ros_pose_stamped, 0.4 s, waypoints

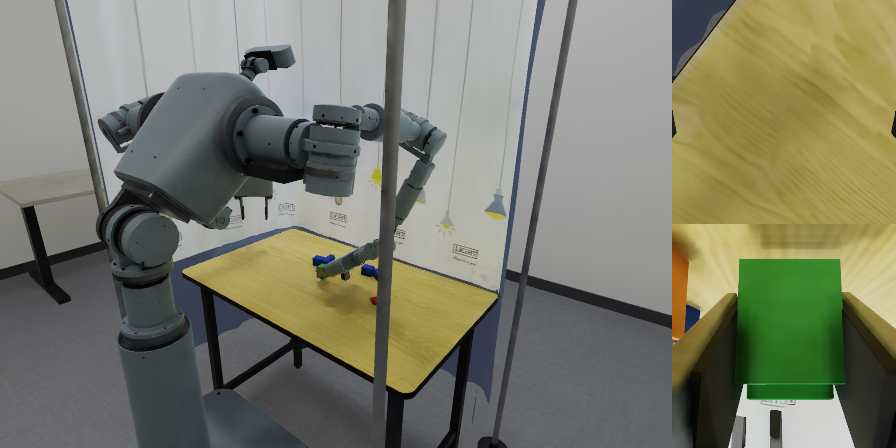R 404 7 44, -1 84 -55, -100 -2 -1, 31. L 448 423 145, -1 1 -100, 68 -74 -1, 88. Camera -547 -847 686, 72 60 -34, 64 -77 0
right_pose: {position: {x: 0.4040, y: 0.0067, z: 0.0439}, orientation: {x: -0.629, y: 0.615, z: 0.335, w: 0.338}}
right_gripper: {position: 0.0311}
left_pose: {position: {x: 0.4479, y: 0.4234, z: 0.1452}, orientation: {x: -0.932, y: -0.362, z: 0.000, w: 0.006}}
left_gripper: {position: 0.0880}

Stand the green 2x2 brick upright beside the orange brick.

right_pose: {position: {x: 0.4010, y: 0.0176, z: 0.0264}, orientation: {x: -0.629, y: 0.615, z: 0.335, w: 0.336}}
right_gripper: {position: 0.0239}
left_pose: {position: {x: 0.4487, y: 0.4208, z: 0.1452}, orientation: {x: -0.932, y: -0.361, z: 0.000, w: 0.006}}
left_gripper: {position: 0.0870}
